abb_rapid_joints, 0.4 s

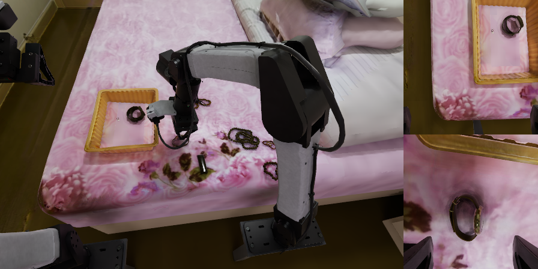R joints 34 117 92 -61 -7 -64, 324 -7 77, -1 15 -99, 99 14 1, 66. L joints 13 77 97 -84 7 11, 273 288 313, 46 -2 -89, -2 -100 2, 98. Camera -68 14 569, 59 -14 -80, -14 -99 7
T_ROB_R: MoveAbsJ [34.1,116.6,91.8,-60.7,-7.4,-64.3], vmax, fine, tool0;
T_ROB_R: g_MoveTo 66.2;
T_ROB_L: MoveAbsJ [12.6,76.6,97.2,-84.0,7.0,11.3], vmax, fine, tool0;
T_ROB_L: g_MoveTo 98.0;

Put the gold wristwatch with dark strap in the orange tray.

T_ROB_R: MoveAbsJ [33.7,117.3,91.5,-61.4,-7.4,-65.2], vmax, fine, tool0;
T_ROB_R: g_MoveTo 65.7;
T_ROB_L: g_MoveTo 98.2;
